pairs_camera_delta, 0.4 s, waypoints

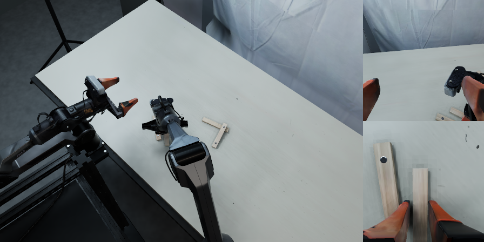R -60 35 1216, -2 30 95, 100 -6 4, 18. L -193 -103 1079, 77 -44 47, 63 68 -39, 100. Camera 1074, 0 -51 -86

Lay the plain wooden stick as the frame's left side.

R: position x=+70 y=-42 z=-38 rotation rx=+5.0 ry=+8.0 rz=+13.2 grip=-14 | L: position x=+0 y=+0 z=+0
